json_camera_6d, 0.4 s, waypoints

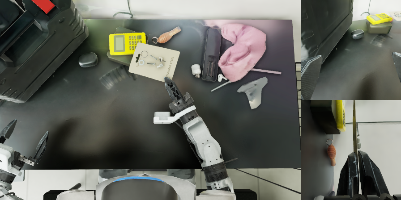R 47 -55 809, -50 -86 15, 1 -17 -99, 1. L -301 74 721, 35 -85 39, 94 34 -7, 82. Camera 881, 1 -12 -99
{"right": {"position": [0.047, -0.055, 0.809], "rotation": [-0.868, 0.488, -0.091, 0.007, -0.172, -0.985], "gripper": 0.001}, "left": {"position": [-0.301, 0.074, 0.721], "rotation": [0.071, -0.388, -0.919, 0.936, 0.345, -0.074], "gripper": 0.082}}

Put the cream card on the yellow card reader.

{"right": {"position": [-0.016, -0.110, 0.824], "rotation": [-0.846, 0.526, -0.087, -0.002, -0.167, -0.986], "gripper": 0.001}, "left": {"position": [-0.301, 0.074, 0.721], "rotation": [0.071, -0.388, -0.919, 0.936, 0.345, -0.074], "gripper": 0.082}}
